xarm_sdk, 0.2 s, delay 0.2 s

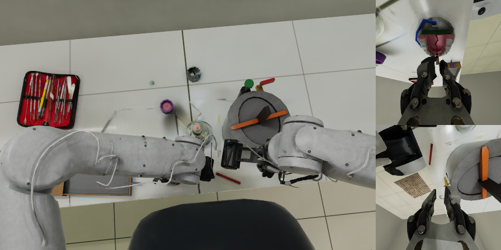R 281 -200 194, 3 9 -100, 96 -26 0, 20. L 300 67 70, 6 26 -96, -96 27 2, 7. Camera 188 6 993, 26 -3 -97, -10 -100 0
right.set_servo_cartesian([280.8, -200.2, 193.8, 179.7, -5.1, 74.7])
right.set_gripper_position(140)
left.set_servo_cartesian([300.5, 67.1, 70.2, 179.0, 15.7, -105.9])
left.set_gripper_position(48)

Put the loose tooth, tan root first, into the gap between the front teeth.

right.set_servo_cartesian([280.8, -200.3, 193.8, 179.6, -5.2, 74.7])
right.set_gripper_position(139)
left.set_servo_cartesian([302.7, 67.6, 59.0, 176.6, 16.0, -106.5])
left.set_gripper_position(15)
